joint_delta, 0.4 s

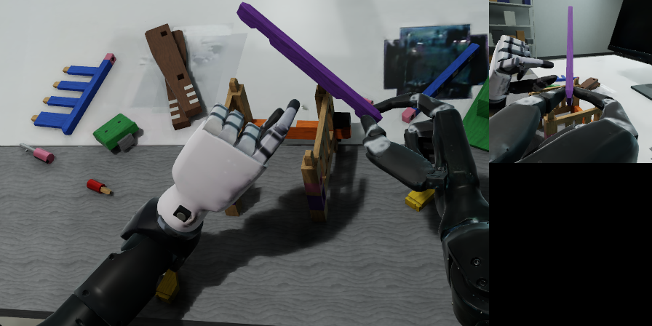R joints -25 -46 45 -29 47 9 -48, 433 -135 200, 47 88 3, 88 -47 4, 7, tips 3 95 171, 5 127 182, -7 91 119, -28 92 121, -46 95 119. L joints -28 7 -28 18 114 9 59, 445 -45 189, 83 -56 0, -37 -53 77, 33, tips 14 101 164, 16 159 170, 22 103 108, 41 105 108, 58 110 105. Camera -27 -184 720, 58 25 -77, 16 -97 -19

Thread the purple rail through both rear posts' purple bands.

R468332527564543461691493t500500500 L500501500500500499500506t500500500i500499500
